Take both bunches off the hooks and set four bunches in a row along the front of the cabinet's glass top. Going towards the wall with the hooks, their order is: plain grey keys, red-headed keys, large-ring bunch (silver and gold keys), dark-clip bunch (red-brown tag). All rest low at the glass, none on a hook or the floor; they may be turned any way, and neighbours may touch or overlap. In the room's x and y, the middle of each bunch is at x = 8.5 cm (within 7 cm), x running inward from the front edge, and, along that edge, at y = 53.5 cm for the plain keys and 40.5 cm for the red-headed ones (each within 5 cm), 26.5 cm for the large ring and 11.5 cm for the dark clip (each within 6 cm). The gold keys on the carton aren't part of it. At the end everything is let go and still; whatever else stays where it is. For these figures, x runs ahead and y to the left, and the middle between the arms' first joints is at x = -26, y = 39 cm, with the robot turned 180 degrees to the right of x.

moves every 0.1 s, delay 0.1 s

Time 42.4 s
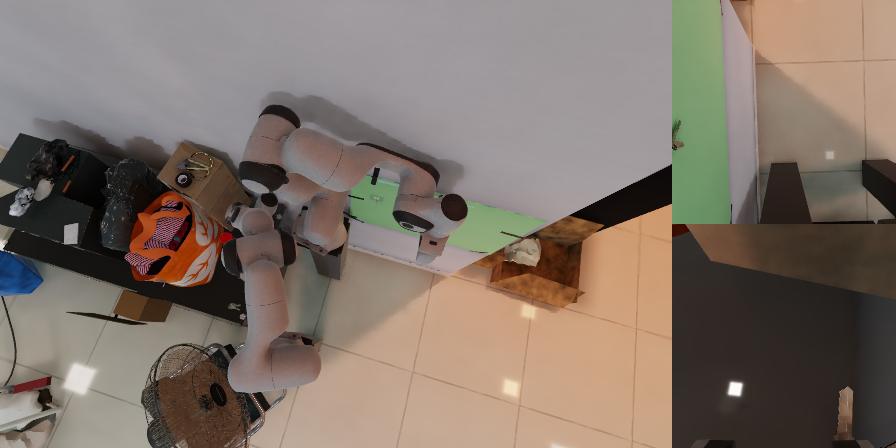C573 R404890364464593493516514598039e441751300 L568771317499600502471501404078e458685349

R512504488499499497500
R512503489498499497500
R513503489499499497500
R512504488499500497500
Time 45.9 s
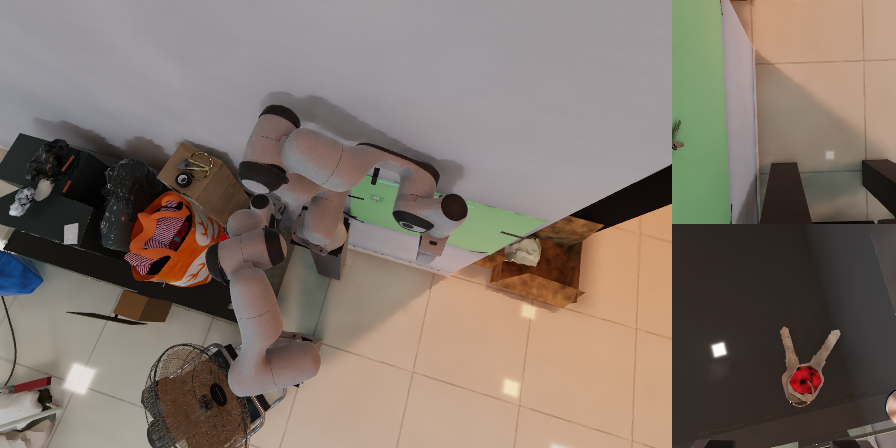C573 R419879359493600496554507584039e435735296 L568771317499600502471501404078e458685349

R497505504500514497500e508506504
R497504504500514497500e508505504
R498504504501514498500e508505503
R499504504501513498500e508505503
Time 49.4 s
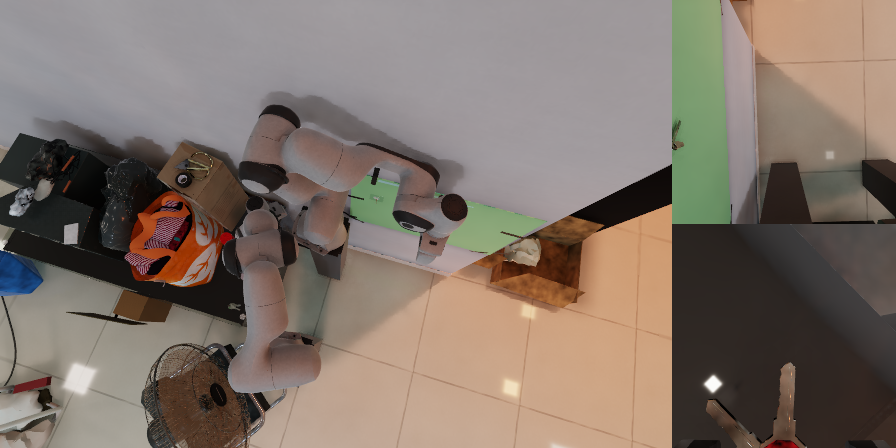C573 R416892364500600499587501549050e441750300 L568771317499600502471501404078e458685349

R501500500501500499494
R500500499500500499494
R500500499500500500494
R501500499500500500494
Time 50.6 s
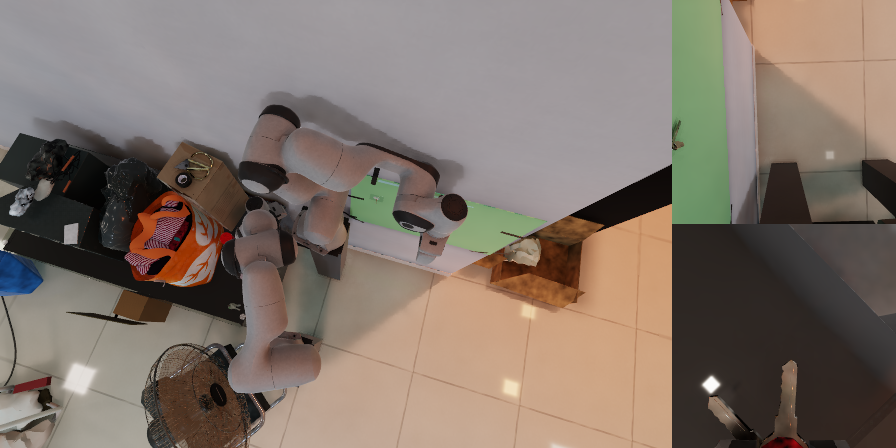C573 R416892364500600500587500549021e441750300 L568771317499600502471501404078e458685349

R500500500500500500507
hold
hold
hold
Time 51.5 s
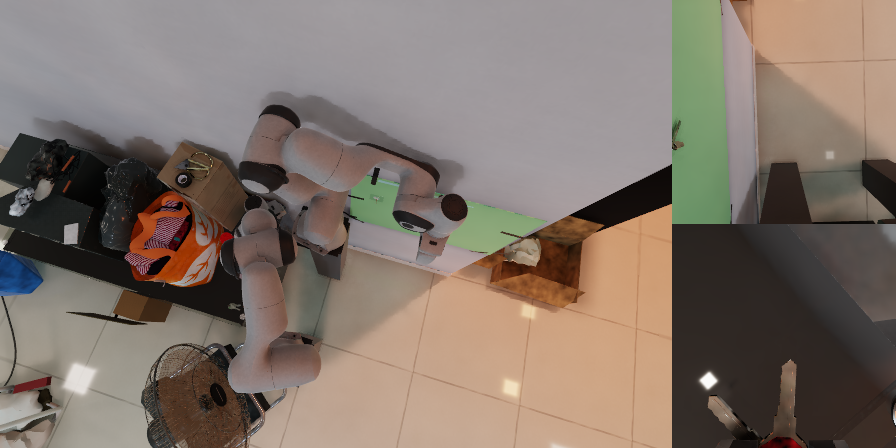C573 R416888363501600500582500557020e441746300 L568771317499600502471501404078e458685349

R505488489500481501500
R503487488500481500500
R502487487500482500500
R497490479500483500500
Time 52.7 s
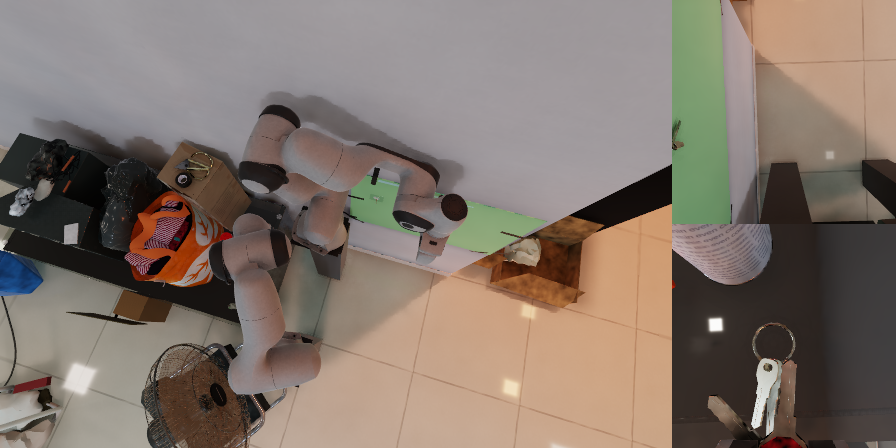C573 R412881332500600499533501594020e438731295 L568771317499600502471501404078e458685349

R489498467500503500500
R487498470501506500500
R486498471501507500500
R481499472500507499500
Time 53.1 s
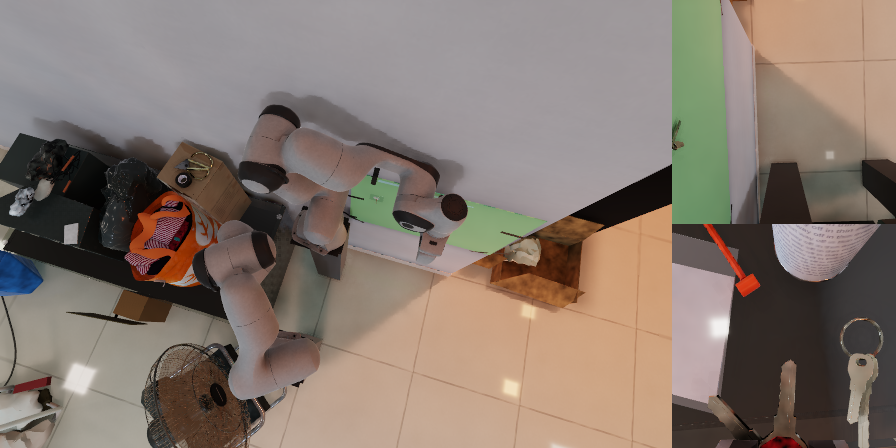C573 R406881319500600499539501592020e428729291 L568771317499600502471501404078e458685349

R478499474500508499500
R476499477501508500500
R475499478501508500500
R474500479501508500500
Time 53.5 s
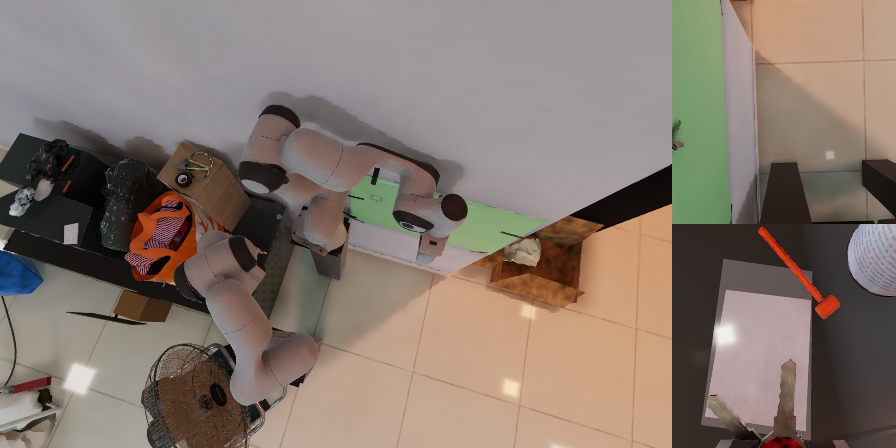C573 R397881308500600499549501587020e416728285 L568771317499600502471501404078e458685349

R474501481500509500500
R474503482500508500500
R478504484500507500500
R485504491501505499500
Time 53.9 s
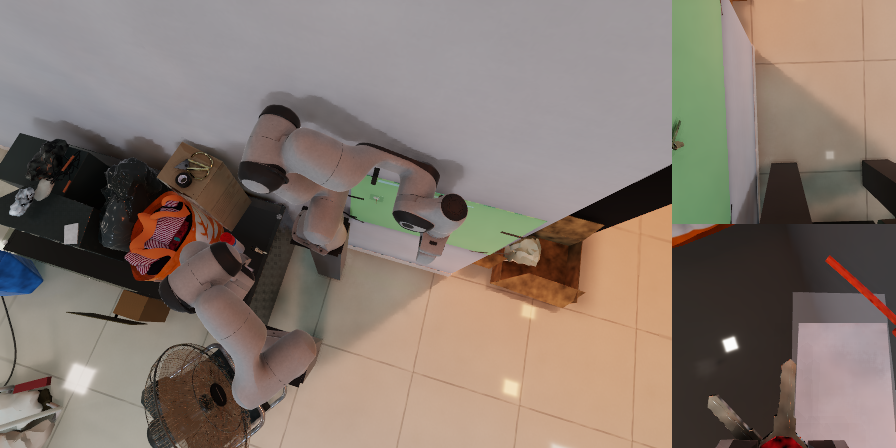C573 R386881299500600499559501581020e408729280 L568771317499600502471501404078e458685349

R492509496
R497513499
R498515500
R497511500500501501500
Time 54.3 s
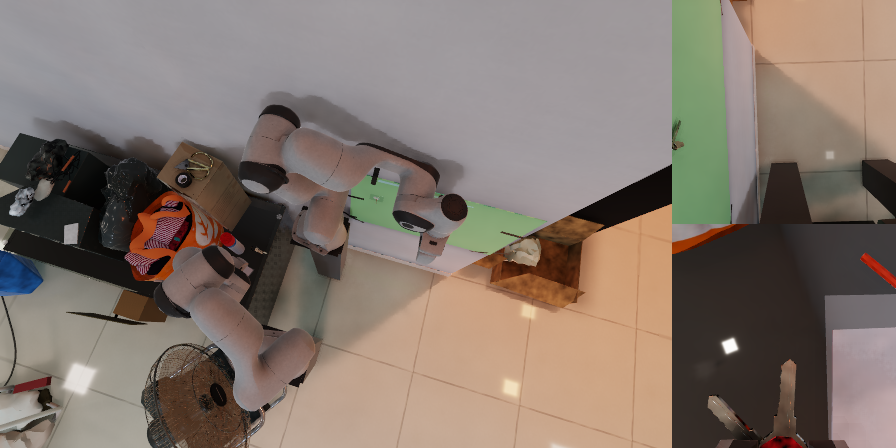C573 R383885297501600500561500579020e403732277 L568771317499600502471501404078e458685349

R497507501
R498507501
R499507501
R499506501
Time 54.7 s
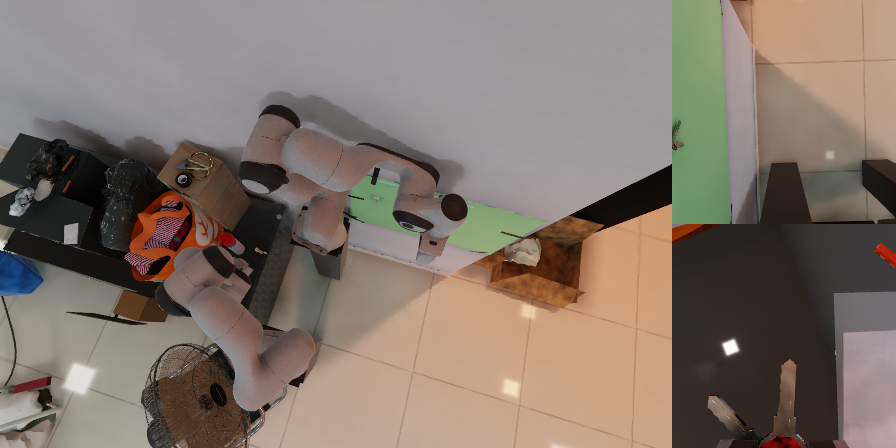C573 R382889297500600500562500579020e402735278 L568771317499600502471501404078e458685349

R499504501
R499504501
R499504500
R499504500
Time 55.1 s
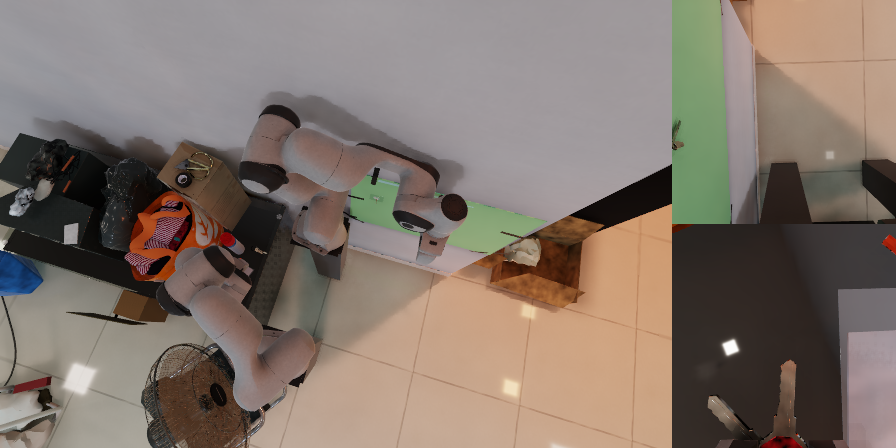C573 R382891297500600499562500579020e402737279 L568771317499600502471501404078e458685349

R499501501500501500522
R499500501500500500522
R499500501500500500514
hold
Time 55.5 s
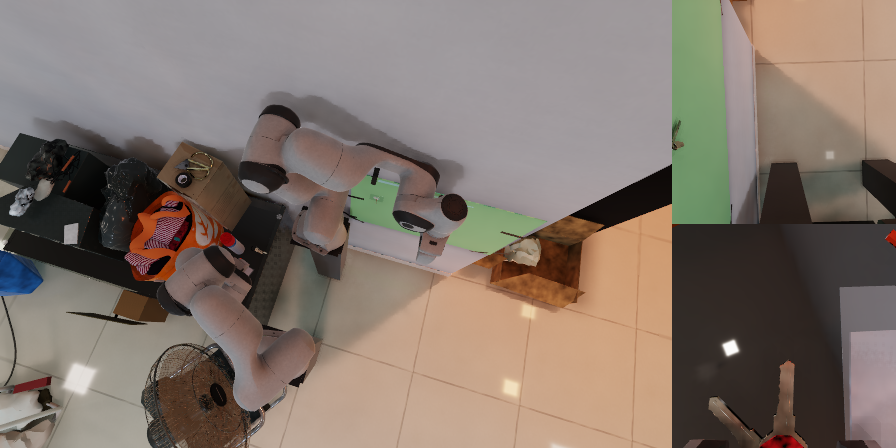C573 R382891297500600500562500579044e402738279 L568771317499600502471501404078e458685349

hold
hold
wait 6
R504480499
R508460498499501499500
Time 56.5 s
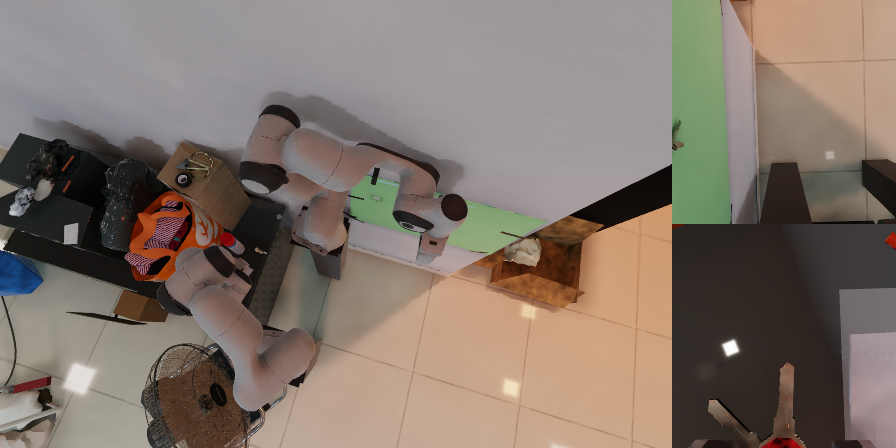C573 R382891297500600500562500578040e403736279 L568771317499600502471501404078e458685349

R526454494495501497500
R539466491491502496500
R542482492491502498505
R535484494492502499505
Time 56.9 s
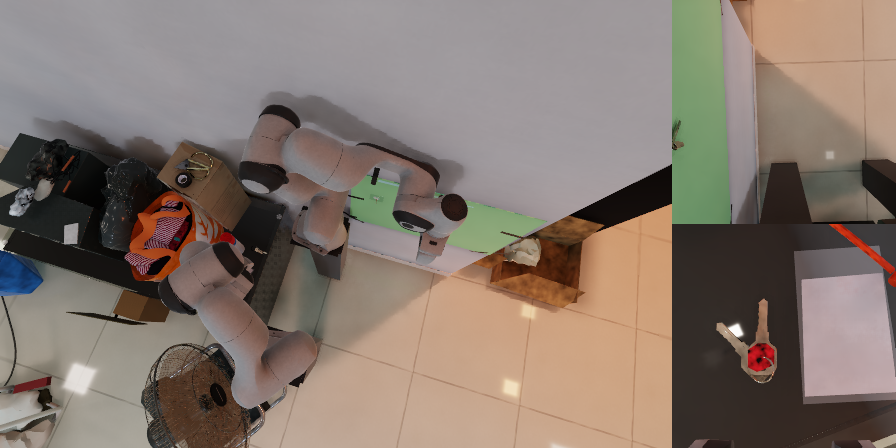C573 R393876295504600492564504576041e413721279 L568771317499600502471501404078e458685349

R527484493494501498500
R526484492494501498500
R530485493494502499500
R531485493494502499500
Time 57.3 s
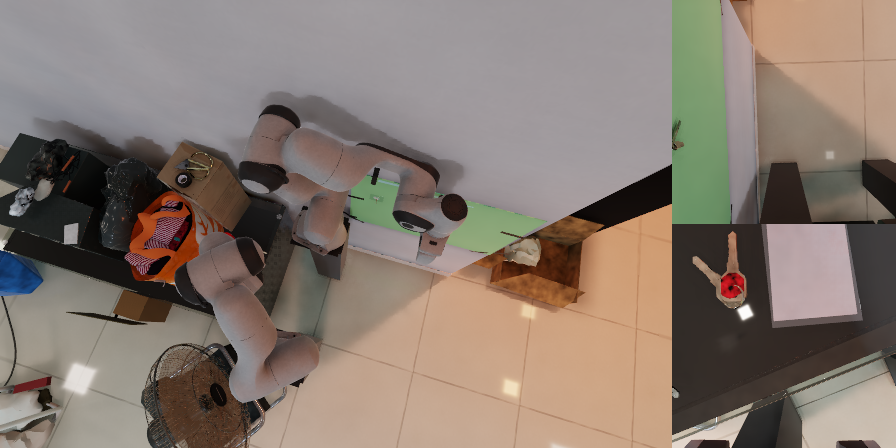C573 R406870292506598482567509574043e426715282 L568771317499600502471501404078e458685349

R531485494495501500500
R530486491495501501500
R528488491496501501500
R531488492497502502505
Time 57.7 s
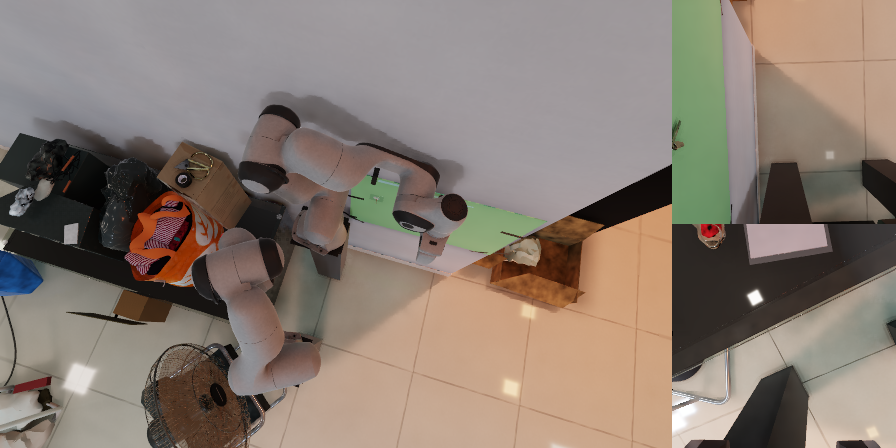C573 R419865289506597474569515571043e439709282 L568771317499600502471501404078e458685349

R531489491497502503505
R530490490497501504500
R532491491498501505500
R531492490499502506500
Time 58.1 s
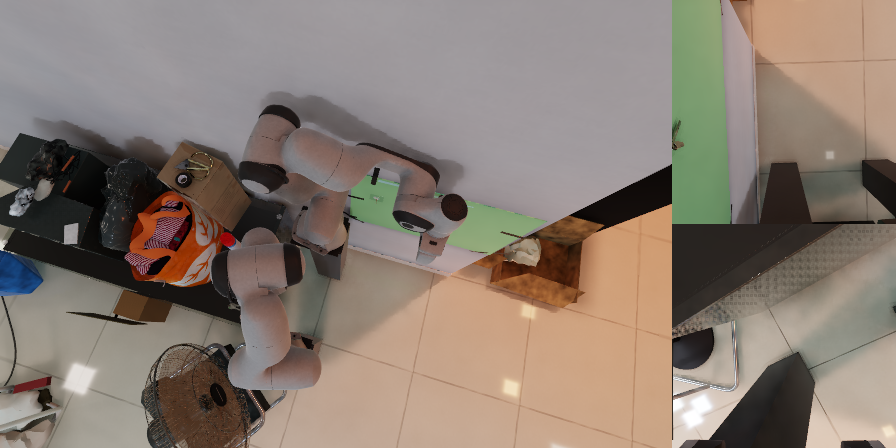C573 R432861286501595470570521569047e453705281 L568771317499600502471501404078e458685349

R529493489499502507500
R530495489501503506500
R531496488502504505500
R528497487503504505500
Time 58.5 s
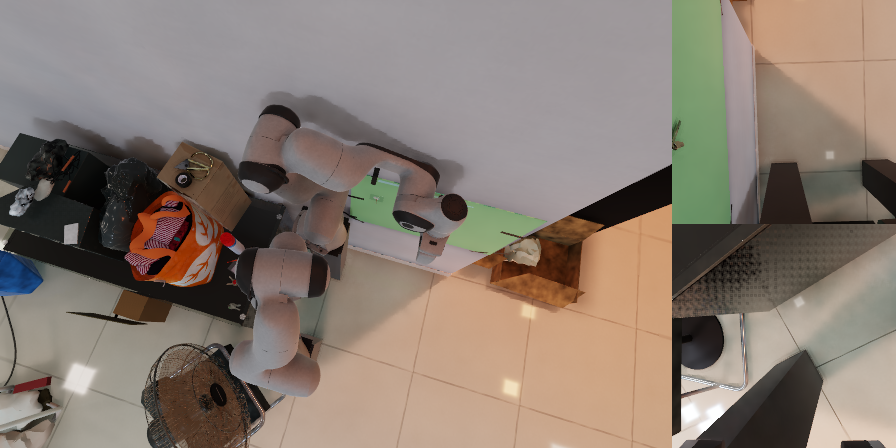C573 R444859282491595470571527565047e467703278 L568771317499600502471501404078e458685349

R530500486504506504500
R531503487505507503500
R526504486505506502500
R514502492503503501500
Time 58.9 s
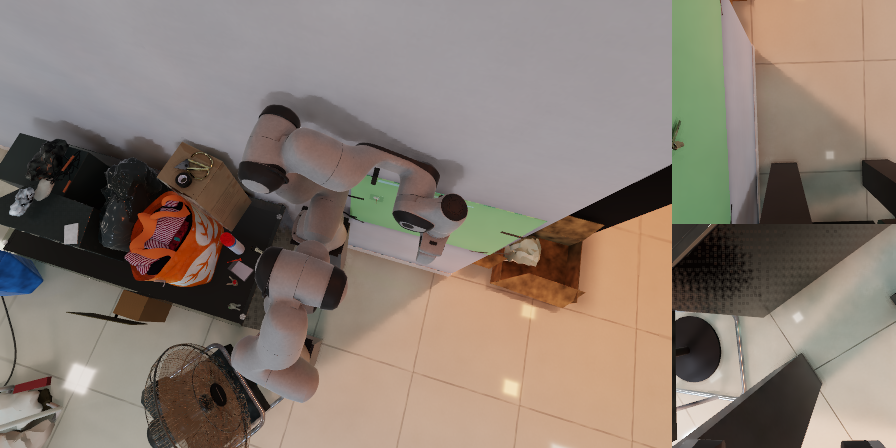C573 R457859277484596477575527560047e477704275 L568771317499600502471501404078e458685349

R512503494503503500500
R511504494503504500500
R513504491503505500500
R510503493503504501500
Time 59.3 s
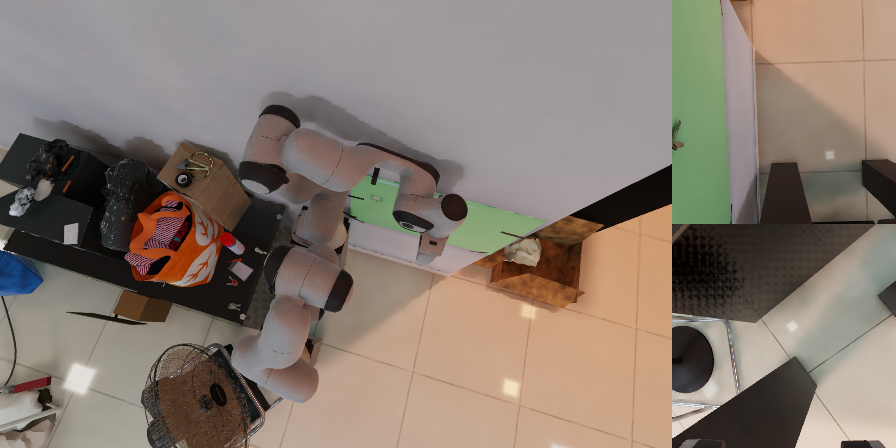C573 R462860274483597482578525557047e481706276 L568771317499600502471501404078e458685349

R508502496503502500500
R506502495502502500500
R506502495502502500500
R505501497502502500500
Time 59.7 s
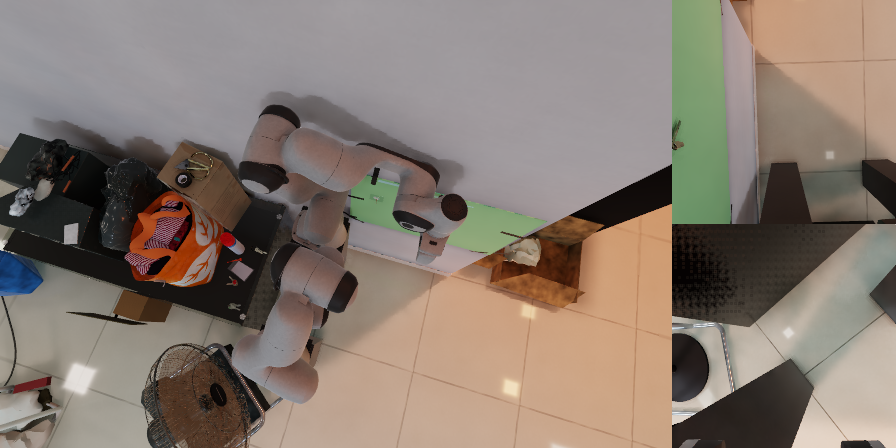C573 R466861272482597485581523554047e484708276 L568771317499600502471501404078e458685349

R506502496502502500500
R505502496
R502501497
hold
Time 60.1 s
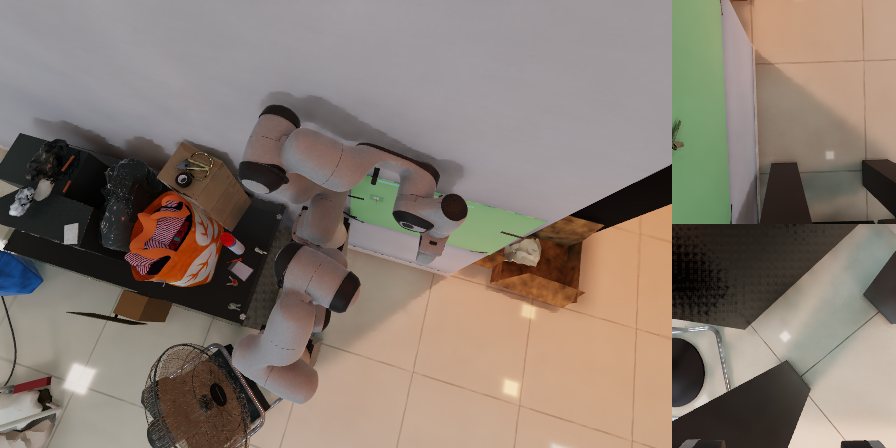C573 R468862271482598487582522553047e485709277 L568771317499600502471501404078e458685349

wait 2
R500500500e502500499
R504501501e503500499
R508502502499501499500e505501498
R513504502e507501497
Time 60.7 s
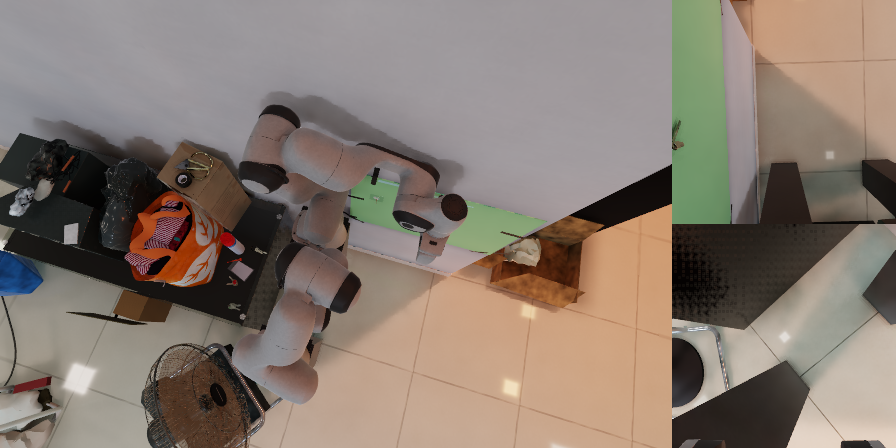C573 R469862271482598488582522553047e486710276 L568771317499600502471501404078e458685349

R516506503498502499500e509502497
R518507503498502499500e511503496
R521508503497502499500e512503495
R522508504497503500500e513502494
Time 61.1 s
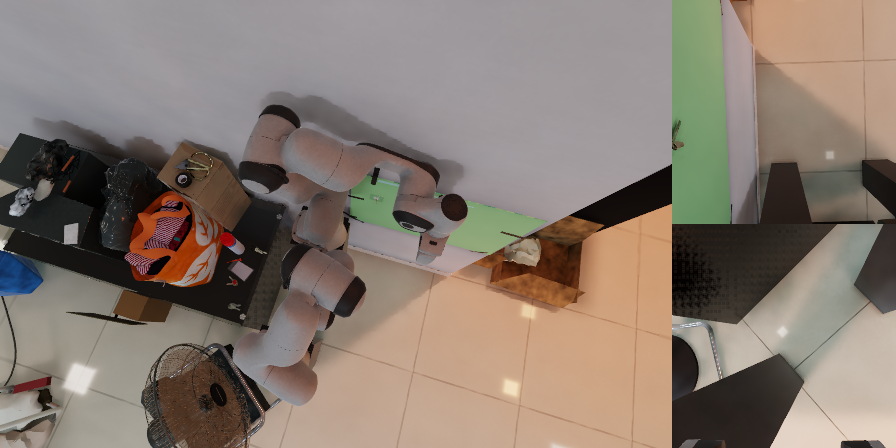C573 R476864272483598486584522550047e490710275 L568771317499600502471501404078e458685349

R522508503497504501500e515502492
R523508502497504502500e516503491
R521507502497504503500e514503492
R519506504498505505500e514503491
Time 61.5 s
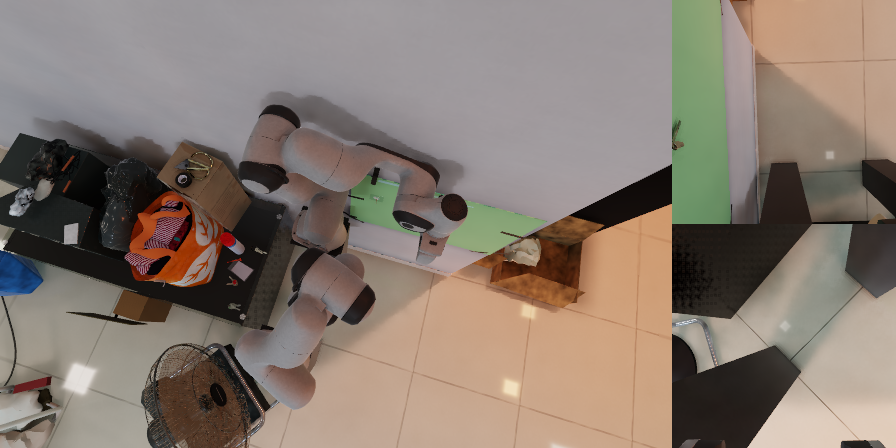C573 R485867272481597482586525544047e496711271 L568771317499600502471501404078e458685349

R518506504499506507500e517503489
R516505504500507509500e519504487
R514504507502508510500e519504485
R511502510505509511500e518503484
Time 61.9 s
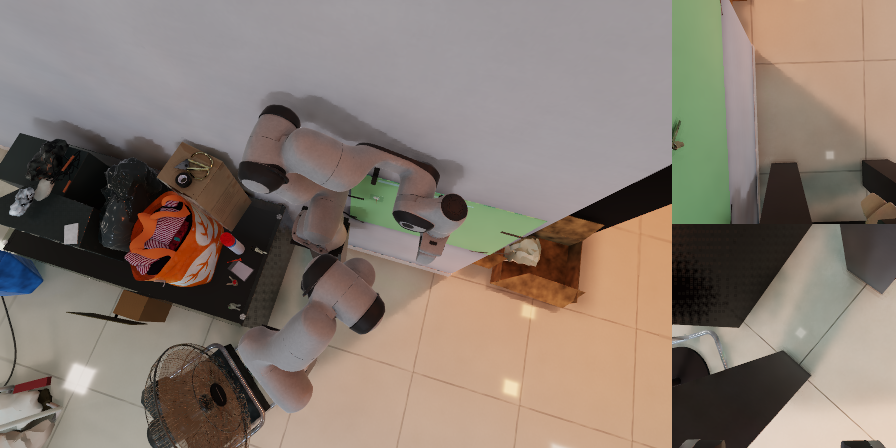C573 R493869274470594483587534535047e502712266 L568771317499600502471501404078e458685349

R508501514507510512500e518504483
R507499519510510512500e518504482
R507496525513510512500e517503481
R508493529516511512500e516503480
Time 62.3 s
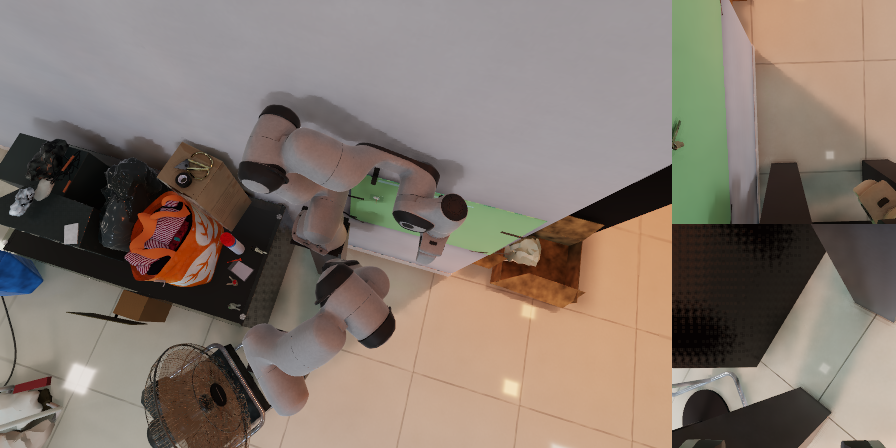C573 R497869280454589499585544527047e510714259 L568771317499600502471501404078e458685349

R510490534519512511500e516503479
R515487538521513509500e515503478
R518483542523514506500e514503477
R523479544525515504500e513503477
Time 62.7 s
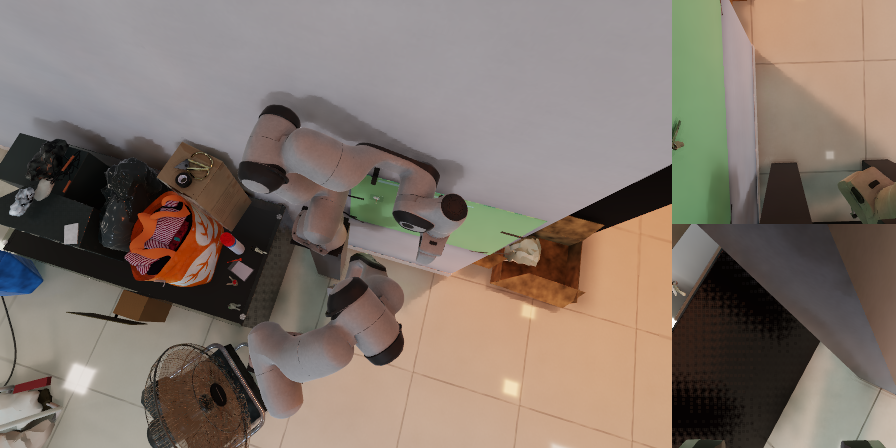C573 R502864294445578531583549525047e516715250 L568771317499600502471501404078e458685349

R529475546526515502500e512503477
R536472544526516499500e511503477
R542469543526517496500e510503477
R545466539525517494500e508503478
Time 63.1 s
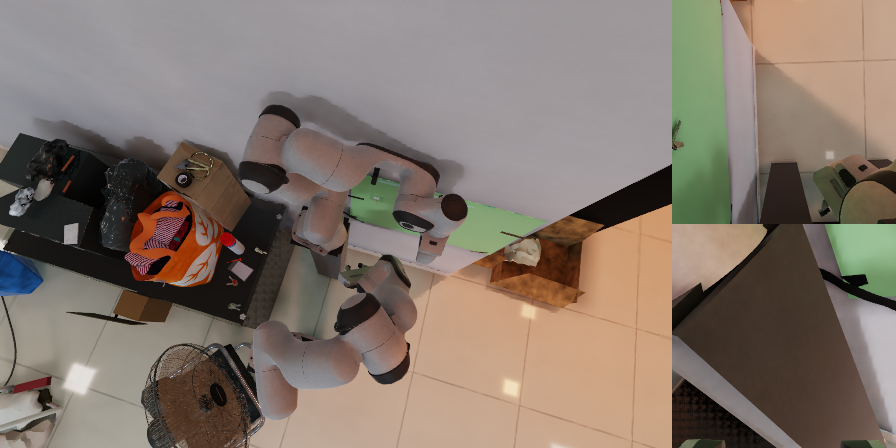C573 R516853312456559568588541523047e520715241 L568771317499600502471501404078e458685349

R550464535524517493500e507503479
R554462530523518491500e506503479
R555462524521519490500e506503480
R554462518518518490500e504502480
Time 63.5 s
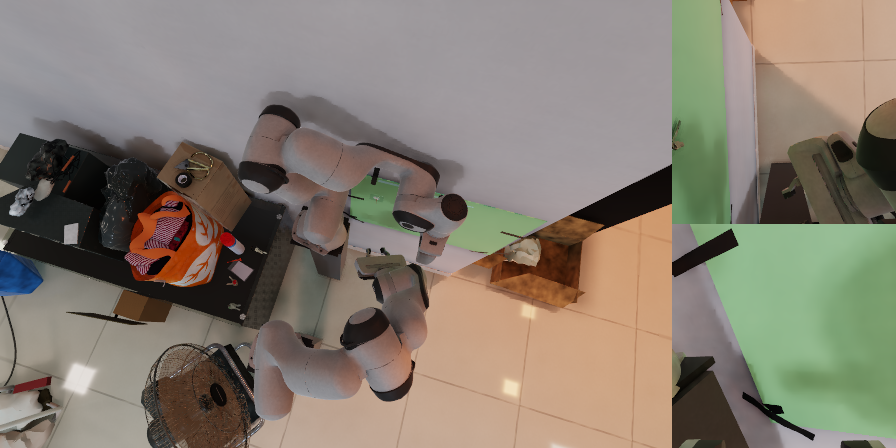C573 R538838325482534592597524510047e522716232 L568771317499600502471501404078e458685349

R553462513516518490500e503502482
R551464508514517490500e503501484
R545468503512516490500e502502486
R540472500510514491500e502502487
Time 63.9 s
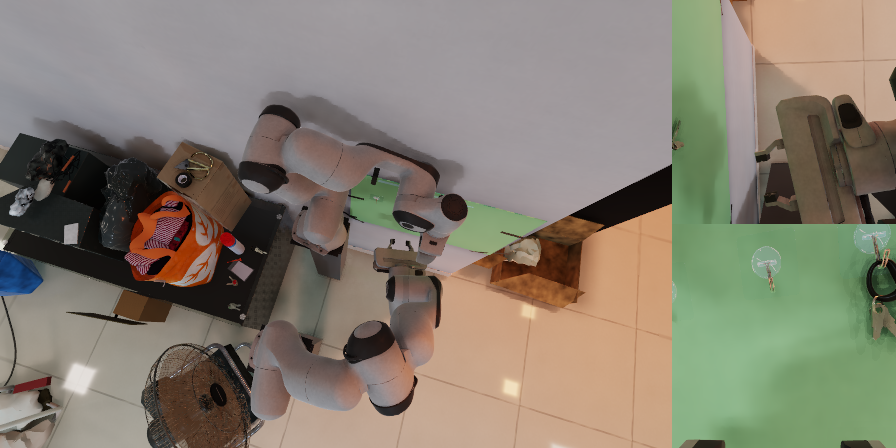C573 R561822329510514599599509489047e524716225 L568771317499600502471501404078e458685349

R535475499508512493500e501502489
R528480499506509495500e501501492
R520485499504507496500e501501494
R511492499503504497500e501501497
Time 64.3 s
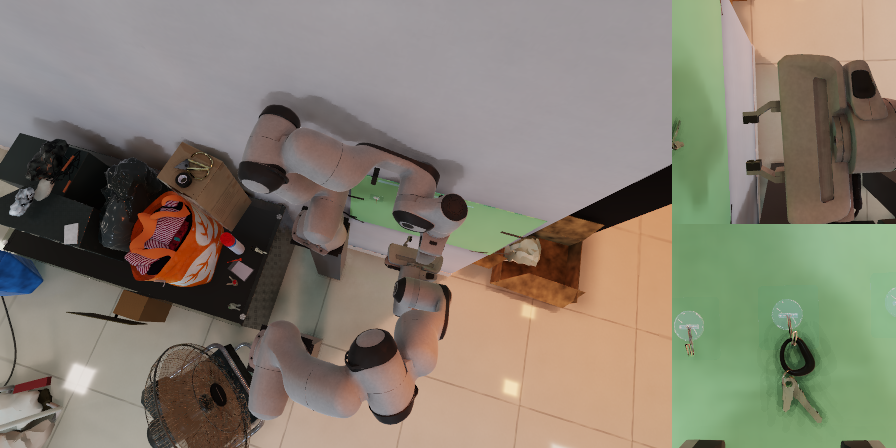C573 R574813328526502597597501474047e524717221 L568771317499600502471501404078e458685349

R504497500e501501498
hold
hold
R501498501
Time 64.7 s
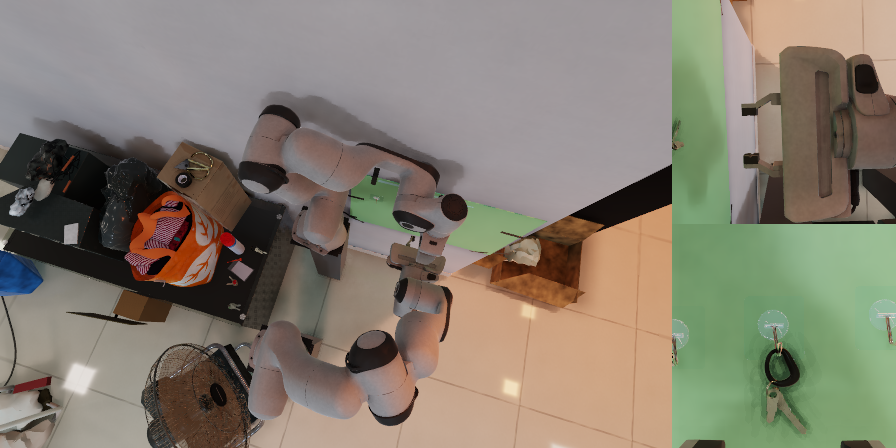C573 R576812328528500596596500472047e524717220 L568771317499600502471501404078e458685349

R500498501
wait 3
R504495513
R507491525
R508490534
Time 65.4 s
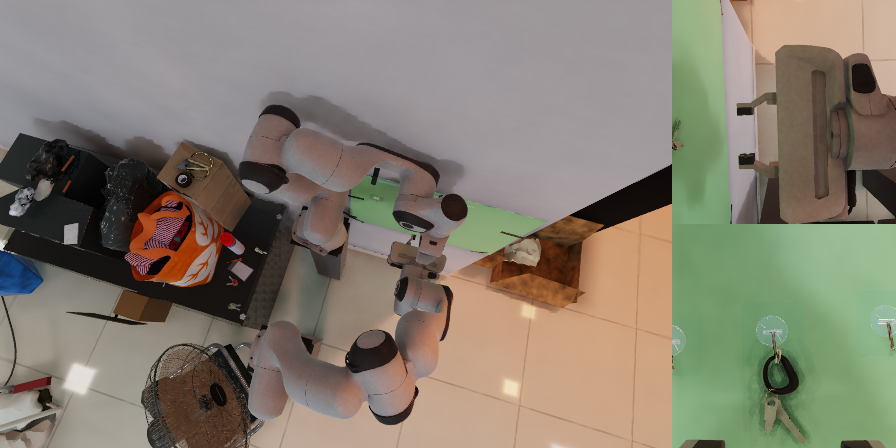C573 R577810331528499596596500472047e524717221 L568771317499600502471501404078e458685349

R507493529
R506496515
R506499512
R504499513
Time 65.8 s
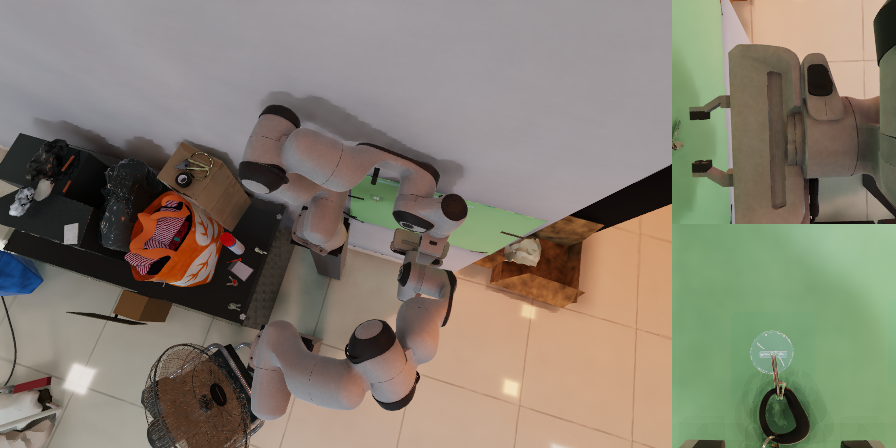C573 R579807341528500596596500472047e525719227 L568771317499600502471501404078e458685349

R504500516
R503500511
R504500507
R503501506
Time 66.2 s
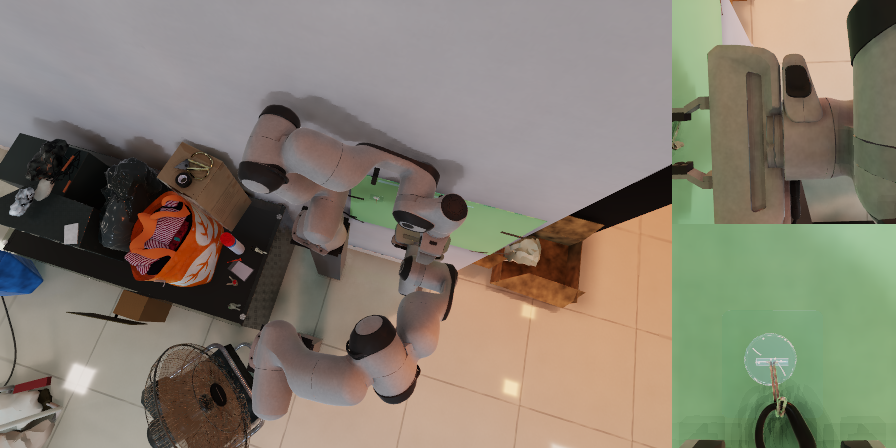C573 R581807346528500596596500472047e526721230 L568771317499600502471501404078e458685349

R503501508
R502501508
R503501506
R503501506
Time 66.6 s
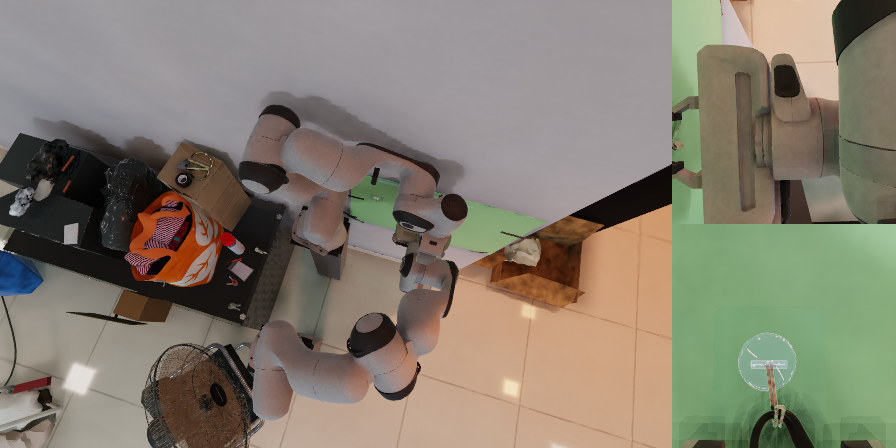C573 R581807348528500596596500472047e526722231 L568771317499600502471501404078e458685349

R502501504499500501495
R501501502499500501495
R500500500500500500495
R501500499500500500495
